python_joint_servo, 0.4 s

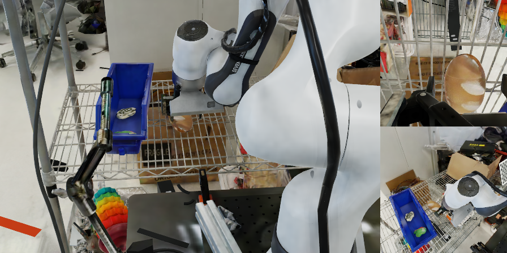R joints -10 42 21 -114 -85 167 78, 620 181 67, 40 4 -92, -12 99 -1, 78. Camera -456 200 713, 85 -3 -53, -3 -100 0
arm.servo_j([-0.177, 0.731, 0.367, -1.983, -1.488, 2.911, 1.353])
arm.gripper.move(0.078)

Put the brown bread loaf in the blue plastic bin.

arm.servo_j([-0.172, 0.841, 0.354, -1.883, -1.506, 2.945, 1.273])
